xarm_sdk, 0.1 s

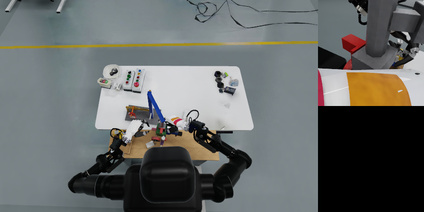R 331 -1 221, -38 84 -38, 88 46 13, 20, tips -70 114 181, -80 164 200, -69 120 144, -87 119 134, -108 124 126. L 339 83 186, 1 -93 -38, 100 -2 8, 26, tips -1 142 170, 5 192 183, 17 144 132, 32 153 122, 53 161 116. Camera -15 8 1237, 44 1 -90, 1 -100 -1
right.set_servo_cartesian([330.9, -1.5, 221.1, 161.3, -66.7, 134.7])
right.set_gripper_position(178)
right.move_thumb(-70.1, 114.0, 180.7)
right.move_index(-79.7, 164.3, 199.8)
right.move_middle(-69.1, 119.8, 144.5)
right.move_ring(-87.0, 119.3, 134.0)
right.move_little(-107.9, 124.2, 126.5)
left.set_servo_cartesian([338.7, 83.1, 185.8, 168.0, 67.3, 77.7])
left.set_gripper_position(236)
left.move_thumb(-0.6, 141.6, 170.4)
left.move_index(4.6, 192.3, 183.1)
left.move_middle(16.6, 143.6, 131.7)
left.move_ring(32.3, 152.7, 122.3)
left.move_little(53.2, 161.3, 116.1)

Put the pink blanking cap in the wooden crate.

right.set_servo_cartesian([331.1, -1.6, 221.3, 161.3, -66.7, 134.7])
right.set_gripper_position(37)
right.move_thumb(-70.1, 113.9, 180.7)
right.move_index(-79.7, 164.2, 199.8)
left.set_servo_cartesian([339.7, 75.9, 185.9, 167.1, 67.0, 76.8])
left.set_gripper_position(286)
left.move_thumb(-0.6, 141.9, 170.3)
left.move_index(4.7, 191.8, 183.1)
